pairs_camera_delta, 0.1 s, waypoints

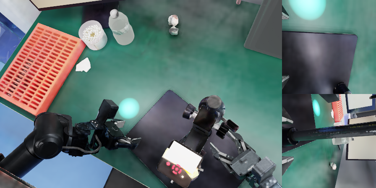R 251 145 727, -52 -63 58, 81 -58 9, 59. L -31 136 818, 71 1 70, 60 52 -61, 92. Camera 850, -19 -32 -93

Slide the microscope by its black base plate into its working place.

R: position x=+9 y=+23 z=-11 rotation rx=-4.2 ry=+1.3 rz=+7.4 grip=+5 | L: position x=+8 y=-14 z=-9 rotation rx=+3.9 ry=+4.5 rz=-1.3 grip=-9
